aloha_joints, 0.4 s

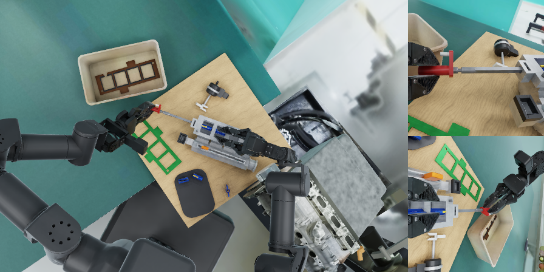R joints -33 -23 38 -73 -6 3 75, 449 22 154, -16 85 -51, 98 19 0, 18. L joints -63 79 -112 -123 9 30 16, 404 292 96, 71 -22 -67, -70 -12 -71, 16. Camera 356 33 1532, 4 3 -100, 50 -87 0
[-1.103, 1.387, -1.959, -2.152, 0.162, 0.518, 0.276, 0.15, -0.579, -0.403, 0.659, -1.276, -0.105, 0.057, 1.301, 0.17]

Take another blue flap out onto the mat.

[-1.103, 1.387, -1.959, -2.152, 0.162, 0.518, 0.276, 0.00, -0.581, -0.400, 0.653, -1.270, -0.108, 0.060, 1.296, 0.18]
